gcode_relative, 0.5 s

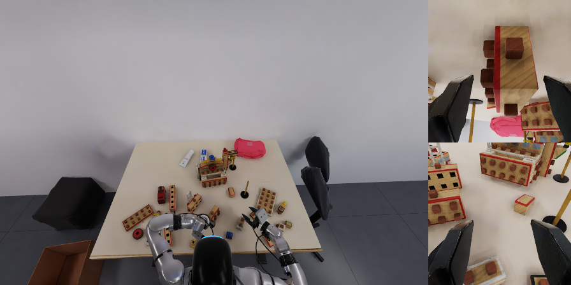R 291 -178 130, 72 65 -26, 67 -74 0, 50. L 274 20 56, 43 -28 -86, 55 83 1, 62. Camera -61 -8 1004, 70 1 -72, 2 -100 1

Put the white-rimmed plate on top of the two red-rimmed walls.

T1 G91 G1 X0.0 Y0.0 Z0.0 A0.0 B0.0 C0.0 S51.4
T2 G91 G1 X-9.7 Y7.0 Z19.9 A0.0 B0.0 C0.0 S63.4
